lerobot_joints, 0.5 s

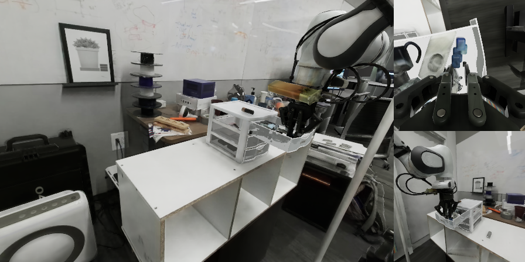R joints -16 4 8 -133 -3 137 93, 511 -75 131, 0 0 -100, -99 17 0, 21. Camera 272 529 359, 71 -60 -38, -62 -78 8
{"j1.pos": -16.4, "j2.pos": 4.4, "j3.pos": 7.9, "j4.pos": -132.8, "j5.pos": -2.9, "j6.pos": 137.2, "j7.pos": 92.8, "grip.pos": 24}

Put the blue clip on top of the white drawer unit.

{"j1.pos": -16.8, "j2.pos": 4.2, "j3.pos": 7.0, "j4.pos": -133.1, "j5.pos": -2.7, "j6.pos": 137.4, "j7.pos": 91.4, "grip.pos": 23}
